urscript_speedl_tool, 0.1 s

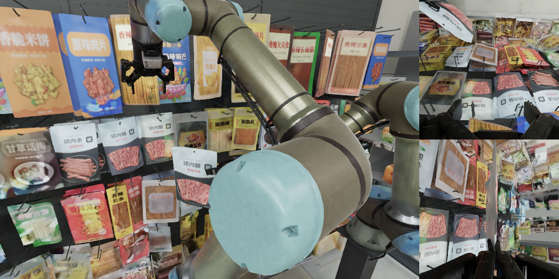R -1 359 641, -94 27 21, -22 1 -98, 3. L -191 89 664, -20 86 47, -92 0 -39, 88. Camera 1317, 0 35 94, 100 0 0

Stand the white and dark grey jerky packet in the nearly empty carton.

speedl(in_tool([0.174, -0.032, 0.185, 0.23, -0.02, -0.03]), a=5) # right
rq_move(254) # right
speedl(in_tool([0.000, 0.000, 0.000, 0.00, 0.00, 0.00]), a=5) # left
rq_move(0) # left
